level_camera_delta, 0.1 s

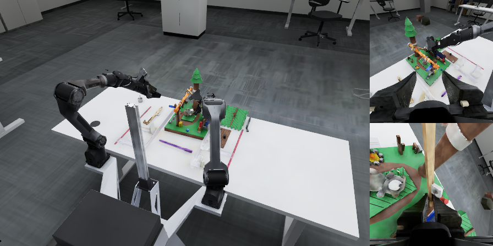R 108 847 1220, 3 71 70, 73 -50 47, 11. L -153 659 1084, 75 56 35, 43 -1 -90, 59. Camera 926, 0 62 78, 100 1 0

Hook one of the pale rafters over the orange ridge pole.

R499496499500500500517 L503540529476490514495
